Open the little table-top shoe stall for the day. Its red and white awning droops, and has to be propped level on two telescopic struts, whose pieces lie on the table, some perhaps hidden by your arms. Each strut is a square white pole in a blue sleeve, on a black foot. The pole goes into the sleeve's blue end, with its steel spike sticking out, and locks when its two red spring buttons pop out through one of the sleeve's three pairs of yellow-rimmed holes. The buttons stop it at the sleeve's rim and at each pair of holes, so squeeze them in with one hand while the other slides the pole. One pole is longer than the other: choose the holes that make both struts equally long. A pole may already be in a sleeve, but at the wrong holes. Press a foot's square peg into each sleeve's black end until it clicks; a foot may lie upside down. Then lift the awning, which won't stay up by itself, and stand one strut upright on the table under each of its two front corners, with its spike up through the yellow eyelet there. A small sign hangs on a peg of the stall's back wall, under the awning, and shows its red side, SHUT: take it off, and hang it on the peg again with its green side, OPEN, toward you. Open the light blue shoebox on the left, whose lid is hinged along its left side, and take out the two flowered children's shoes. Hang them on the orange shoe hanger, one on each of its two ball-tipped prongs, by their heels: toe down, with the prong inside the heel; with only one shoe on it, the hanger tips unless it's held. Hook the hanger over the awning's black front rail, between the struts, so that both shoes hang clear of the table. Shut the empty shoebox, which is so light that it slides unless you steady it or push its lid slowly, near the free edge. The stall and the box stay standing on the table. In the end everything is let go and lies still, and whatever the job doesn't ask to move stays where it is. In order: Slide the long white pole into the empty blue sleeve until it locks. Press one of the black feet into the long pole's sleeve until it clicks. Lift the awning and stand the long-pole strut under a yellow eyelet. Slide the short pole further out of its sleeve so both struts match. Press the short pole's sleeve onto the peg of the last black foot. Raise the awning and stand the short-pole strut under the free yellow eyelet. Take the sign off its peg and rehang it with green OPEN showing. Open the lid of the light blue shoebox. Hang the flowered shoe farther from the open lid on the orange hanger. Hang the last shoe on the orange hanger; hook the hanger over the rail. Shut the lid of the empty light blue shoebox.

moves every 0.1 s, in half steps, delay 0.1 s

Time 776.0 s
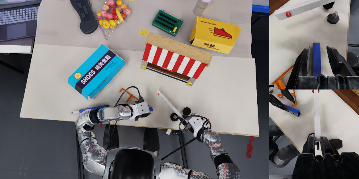C578 R557715262443565551570504572013e576652207 L521721269575565514520498402035e448700255

R560506463501458494490 L522522506
R555506467501464494490 L517520507
R548504476501472494490 L515516506
R541500484502478492490 L511514504
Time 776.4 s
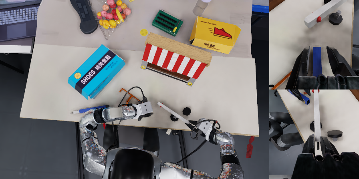C578 R564717255432564536551505586013e579658206 L524724271574565515521499402035e450701256

R535498487504482493490 L511514501
R531496490503484495490 L508514502
R527496492503486495490 L508512502
R523496499503492495490 L504510500
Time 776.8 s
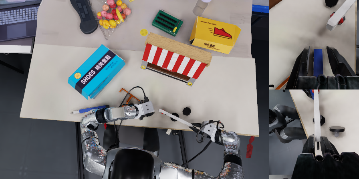C578 R568717252429564528540505591013e581663206 L526726271574565516521499402035e451702256

R517496503503498495490 L504512497
R513496505 L504514497
R510494506 L505520498
R510494506 L504514500
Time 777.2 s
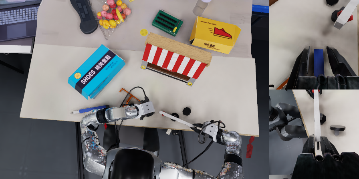C578 R568717252428565527539504592013e581664206 L526728271574565516521499402035e451702255

R510494506 L503508499
R510494506 L502504497
R507496504 L502502497
R503496502 L499504497
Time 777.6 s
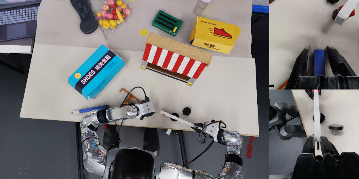C578 R570717253430566528539503592013e581664206 L527729271574565516521499402035e452703255

L499504497
L499502497
L499502497
hold
